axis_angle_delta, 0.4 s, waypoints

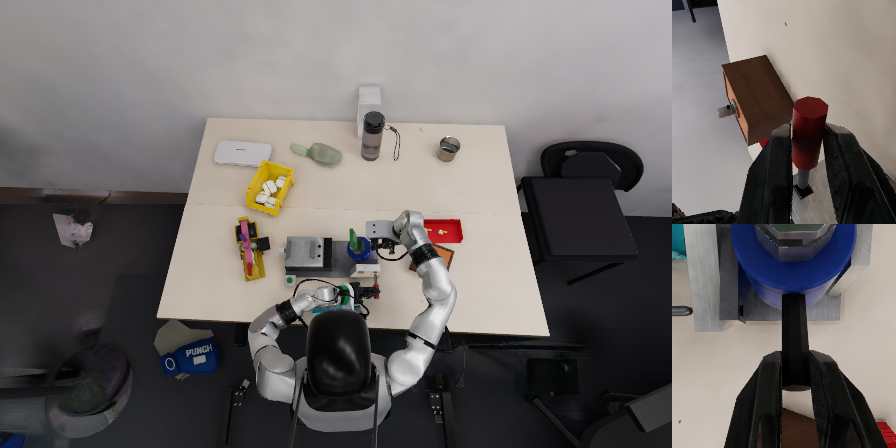R 356 -143 121, 1 31 -95, 100 -6 -1, 15. L 224 -111 70, 14 -86 -49, 3 50 -87, 17. Camera 2 0 1058, 41 0 -91, -4 -100 -2

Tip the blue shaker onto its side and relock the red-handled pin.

right position: 0.2 4.3 2.9; rotation: 0.96 -0.25 0.09 2.0; gripper: 0.0
left position: 0.0 0.0 0.0; rotation: 0.68 -0.31 -0.67 0.1; gripper: 0.5
